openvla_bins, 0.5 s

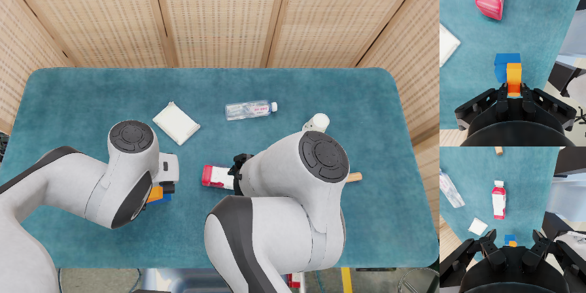R 27 107 619, -30 29 91, -5 95 -32, 85. L -212 125 727, -21 43 88, 13 90 -42, 27. Camera 870, 1 -35 -94

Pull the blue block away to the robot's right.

91 123 145 128 116 135 255 145 122 120 132 197 116 0
